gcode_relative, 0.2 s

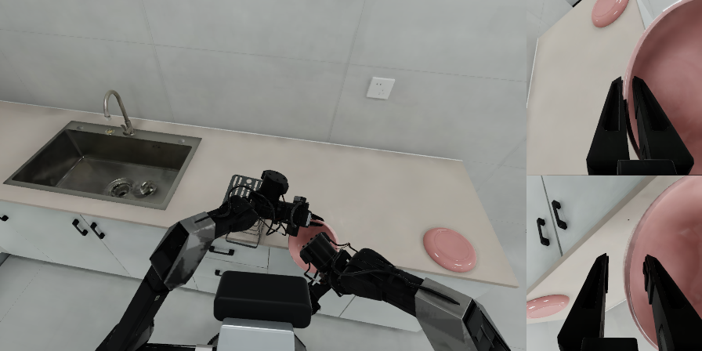R 232 -167 170, 50 -2 -86, 65 67 36, 25. L 334 -142 237, 3 -94 -35, -80 19 -57, 7. Camera -94 -4 876, 68 3 -74, 7 -100 2

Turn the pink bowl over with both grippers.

T1 G91 G1 X-6.7 Y0.8 Z12.5 A0.3 B0.1 C-0.4 S29.6
T2 G91 G1 X0.0 Y0.0 Z0.0 A0.0 B0.0 C0.0 S0.0
